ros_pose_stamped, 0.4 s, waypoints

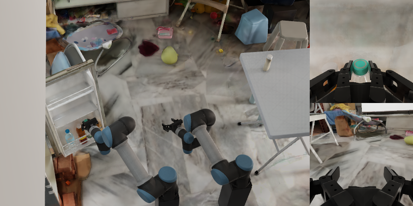R 667 112 325, 86 41 -29, 41 -91 -5, 85. L 632 740 512, 86 34 -39, 38 -92 2, 30. Camera -1178 539 2800, 64 -11 -76, -17 -98 0
right_pose: {position: {x: 0.6665, y: 0.1117, z: 0.3247}, orientation: {x: -0.788, y: -0.156, z: -0.577, w: 0.145}}
right_gripper: {position: 0.0847}
left_pose: {position: {x: 0.6324, y: 0.7399, z: 0.5124}, orientation: {x: -0.815, y: -0.167, z: -0.546, w: 0.099}}
left_gripper: {position: 0.0298}

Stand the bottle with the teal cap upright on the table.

right_pose: {position: {x: 0.6665, y: 0.1117, z: 0.3246}, orientation: {x: -0.788, y: -0.156, z: -0.577, w: 0.145}}
right_gripper: {position: 0.0849}
left_pose: {position: {x: 0.6223, y: 0.7367, z: 0.5730}, orientation: {x: -0.806, y: -0.164, z: -0.559, w: 0.102}}
left_gripper: {position: 0.0000}
